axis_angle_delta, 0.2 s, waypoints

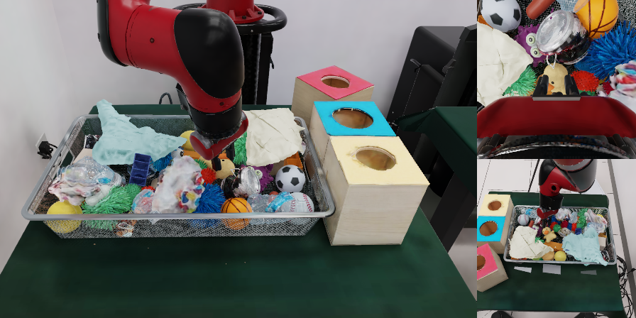R 621 -42 94, -31 11 -94, 60 -75 -28, 23. Camera 1177 -68 521, -79 8 -61, 7 100 4

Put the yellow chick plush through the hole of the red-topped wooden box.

position: -0.2 0.2 -0.4; rotation: 0.46 0.33 0.82 0.4; gripper: 2.2
